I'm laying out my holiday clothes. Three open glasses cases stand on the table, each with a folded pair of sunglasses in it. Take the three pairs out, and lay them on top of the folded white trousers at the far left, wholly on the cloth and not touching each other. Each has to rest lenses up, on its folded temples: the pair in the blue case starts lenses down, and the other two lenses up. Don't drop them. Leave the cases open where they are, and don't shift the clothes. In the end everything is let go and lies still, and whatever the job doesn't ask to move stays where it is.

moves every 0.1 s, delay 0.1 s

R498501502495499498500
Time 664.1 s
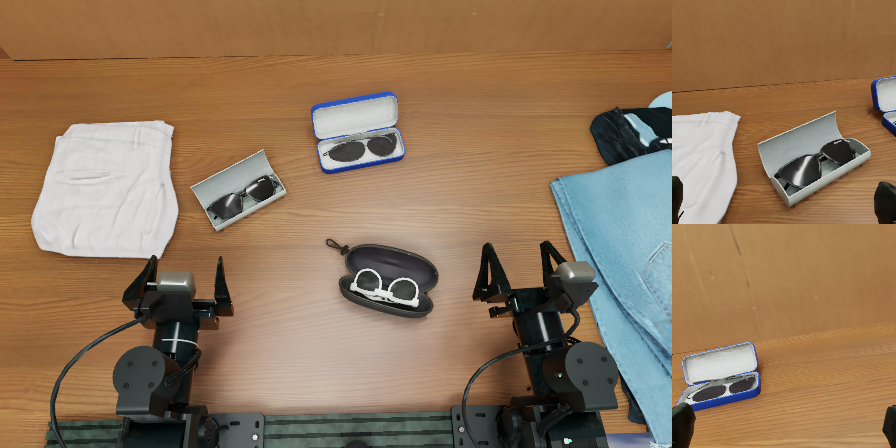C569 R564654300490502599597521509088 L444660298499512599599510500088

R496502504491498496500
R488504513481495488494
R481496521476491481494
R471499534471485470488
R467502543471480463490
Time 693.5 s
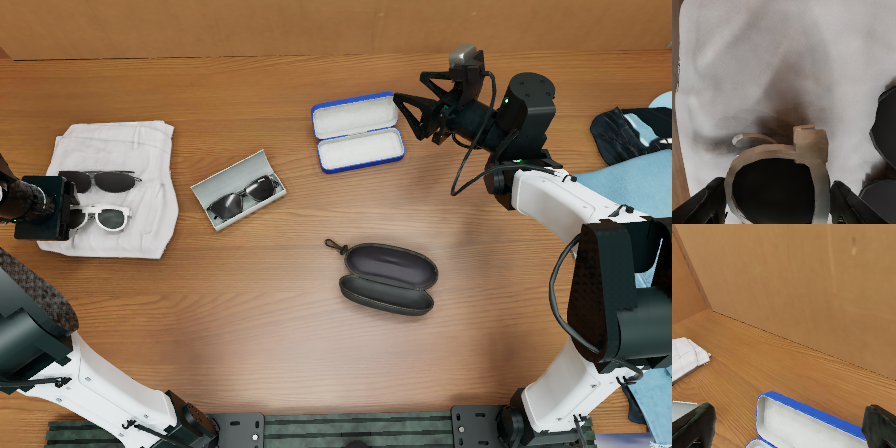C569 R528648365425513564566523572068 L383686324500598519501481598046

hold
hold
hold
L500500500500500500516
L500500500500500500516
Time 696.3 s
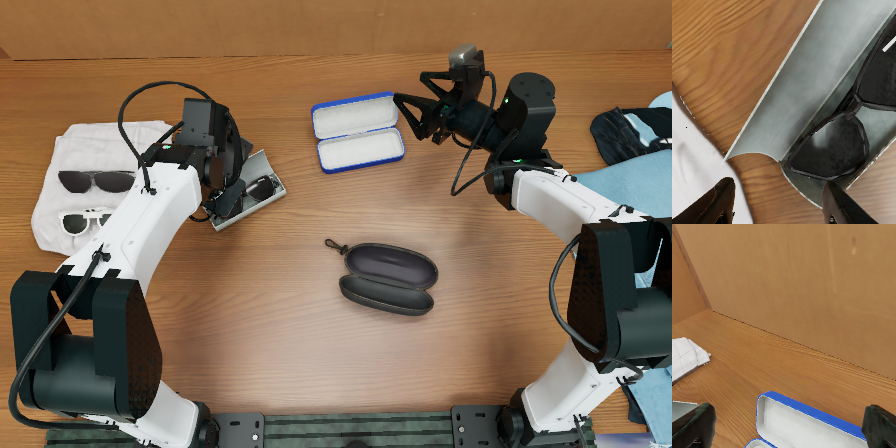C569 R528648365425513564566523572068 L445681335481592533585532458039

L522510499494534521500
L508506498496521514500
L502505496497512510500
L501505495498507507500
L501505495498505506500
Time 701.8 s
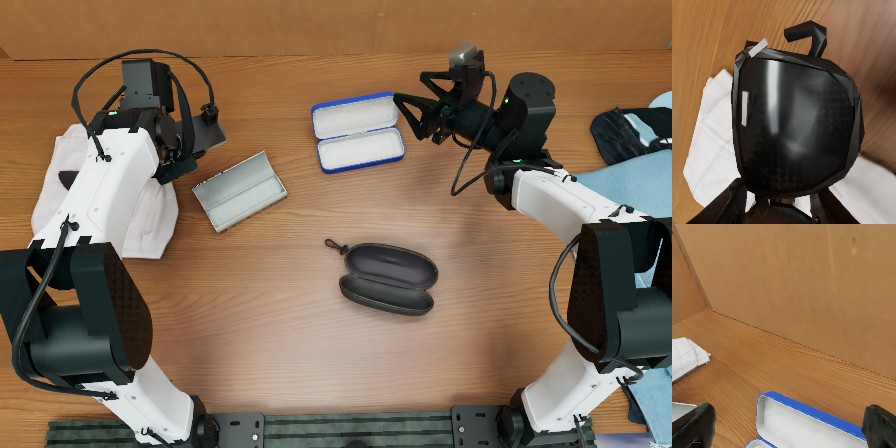C569 R528648365425513564566523572068 L426674349476589539544546423028

L439493528498529507500
L439489531501531508500
L449495528502529507500
L458501524501527507500
L475512517499522504500
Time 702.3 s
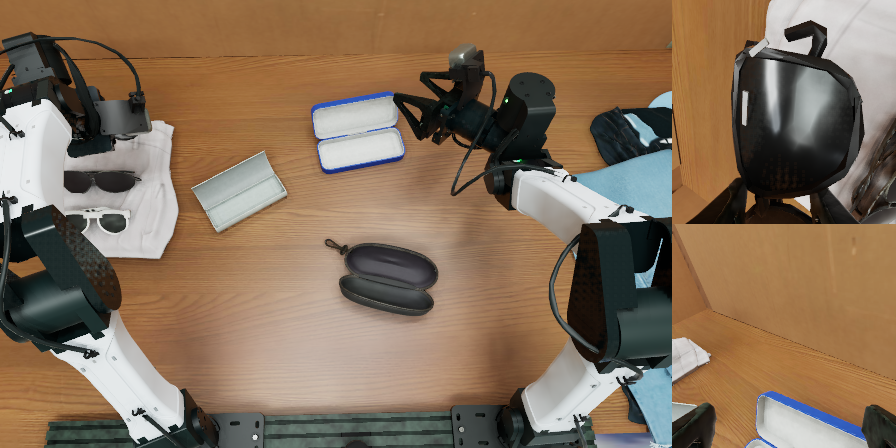C569 R528648365425513564566523572068 L395671360480587544519548414028

L486517512498517502500
L495522508497513500500
L499523506497509499500
L502525504497506498500
L503527503496504497500
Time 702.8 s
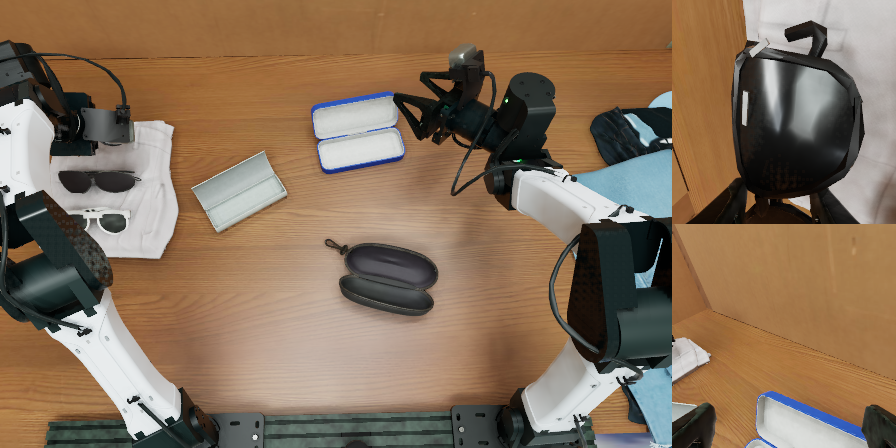C569 R528648365425513564566523572068 L386679364486589544502545411028

L503524503497503497500
L503521502497502498500
L503511502
L502503503
L502499503
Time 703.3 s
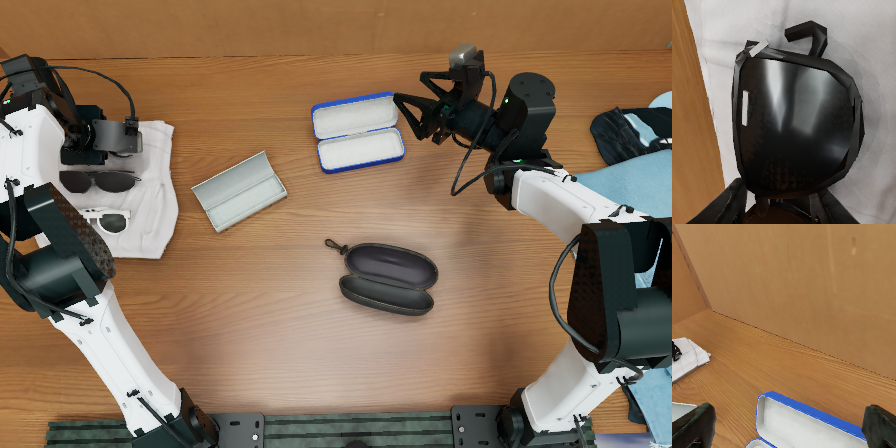C569 R528648365425513564566523572068 L386690364489592539501539408028

L502499502
L503500502
L503500502
L503500502
L503500502
L502500501
L502500501
L502500501
hold
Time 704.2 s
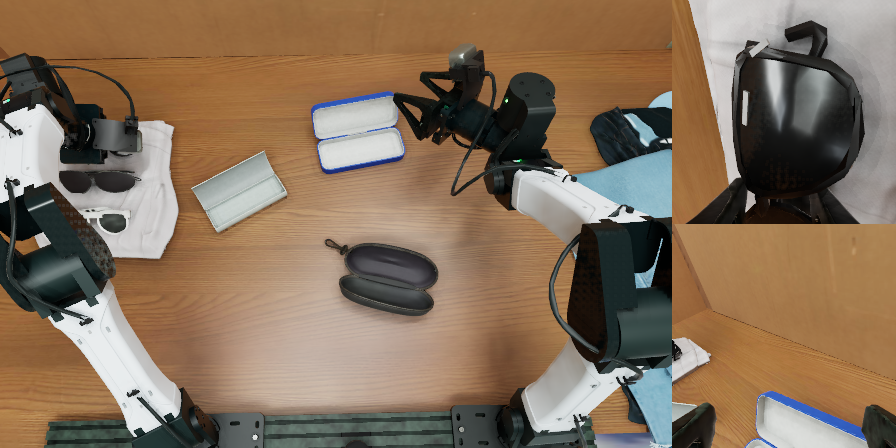C569 R528648365425513564566523572068 L386689364489591539500540408028

L501500501501500500514
L501500501500500500514
L501500500500500500509
hold
hold
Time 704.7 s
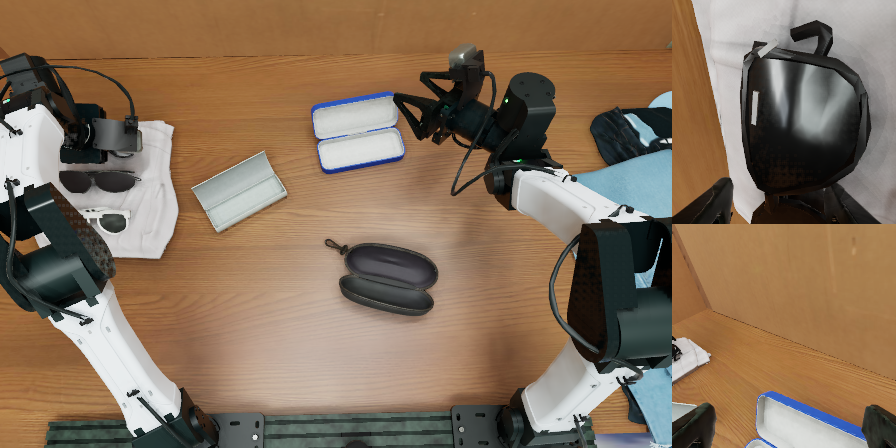C569 R528648365425513564566523572068 L386689365490591540500540408041

hold
L500495497
L500489494501500500500
L500472487503499501500
L501455480505498502500
L498436477508498504500
L495423477511497505500
